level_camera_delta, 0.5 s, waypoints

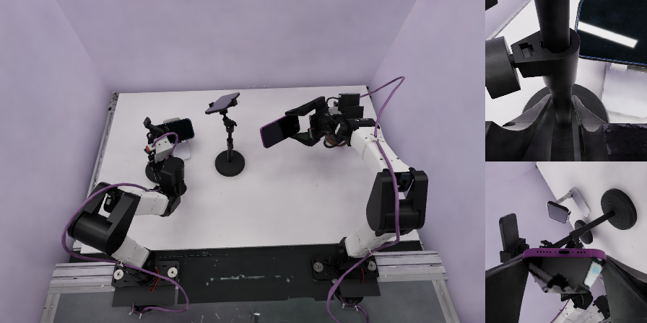R 154 749 595, -66 52 54, 23 83 -51, 72. L -299 866 536, -52 18 83, 85 10 51, 16. Camera 963, -1 85 52, 100 1 0

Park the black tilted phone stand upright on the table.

R500500500500500500459 L346475464508447496484
